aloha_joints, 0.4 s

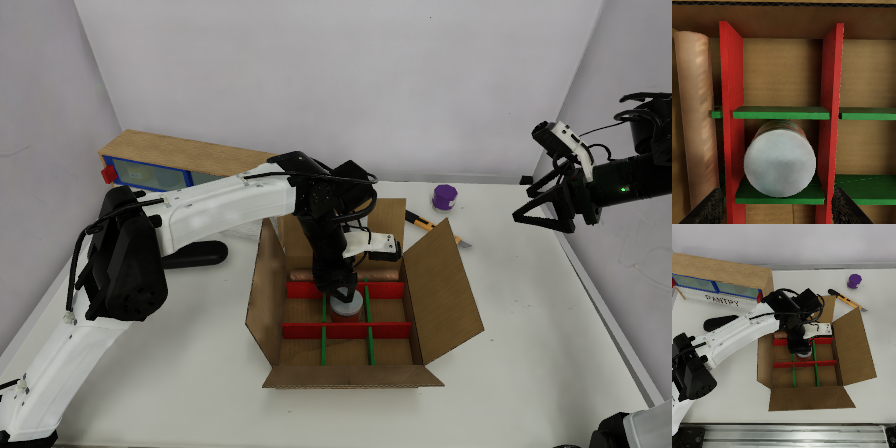R joints -7 81 83 -67 -47 -50, 314 -310 284, 36 70 -62, -83 54 12, 83. L joints -53 138 131 -69 11 33, 295 -36 105, 1 -30 -95, -100 -5 1, 67. Camera -183 -18 678, 74 0 -67, 2 -100 2
[-0.918, 2.405, 2.294, -1.210, 0.188, 0.584, 0.71, -0.123, 1.420, 1.443, -1.171, -0.828, -0.866, 0.88]

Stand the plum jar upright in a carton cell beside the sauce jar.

[-0.888, 2.349, 2.297, -1.248, 0.237, 0.622, 0.71, -0.065, 1.607, 1.629, -1.091, -0.664, -0.697, 0.88]
